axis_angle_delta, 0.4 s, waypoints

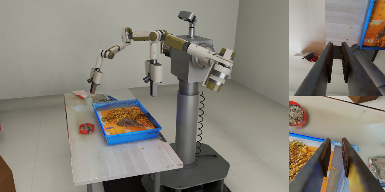R 633 -299 203, 29 3 -96, 16 -99 1, 18. L 416 374 391, 0 2 -100, 2 -100 -2, 12. Camera 940 1678 890, -32 -88 -34, -94 34 0

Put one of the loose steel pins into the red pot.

right position: -2.9 -3.5 2.0; rotation: 0.03 0.45 -0.89 1.1; gripper: 1.8
left position: 0.0 0.0 0.0; rotation: -0.26 0.01 0.96 0.1; gripper: 1.2
